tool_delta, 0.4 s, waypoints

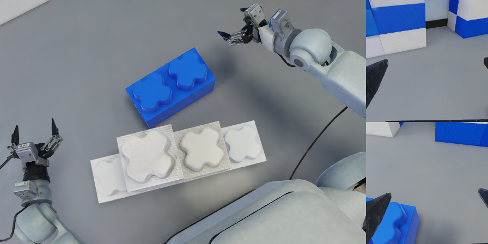R 141 953 512, -59 57 57, 69 -1 72, 101. L -430 961 198, -21 25 94, 98 1 22, 101. Camera 1336, 0 98 20, 100 0 0

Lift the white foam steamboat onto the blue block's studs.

R400463422519491469500 L444507439461486537500
